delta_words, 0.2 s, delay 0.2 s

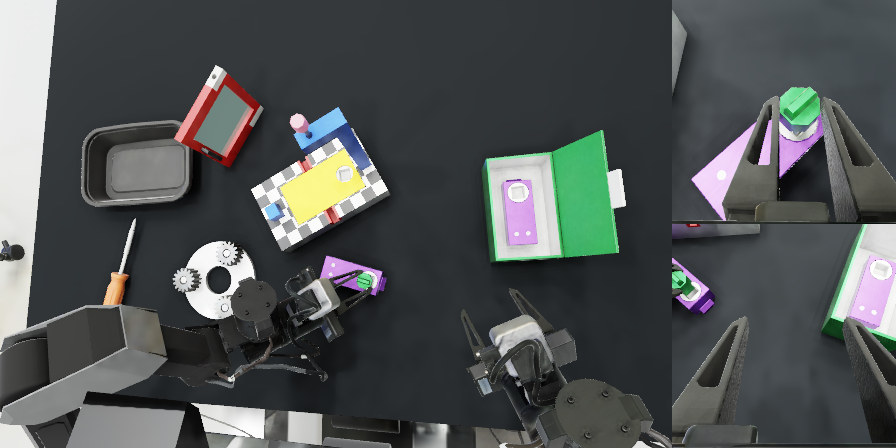R 61 554 -39, -34 58 74, 91 0 41, 55. L -115 672 -13, 76 50 42, 49 0 -87, 23. Camera 730, -22 97 11, 98 22 0

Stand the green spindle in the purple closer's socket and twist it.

R right 0 tipaway 0 open 1 L left 1 down 8 near 2 tipaway 0 close 23
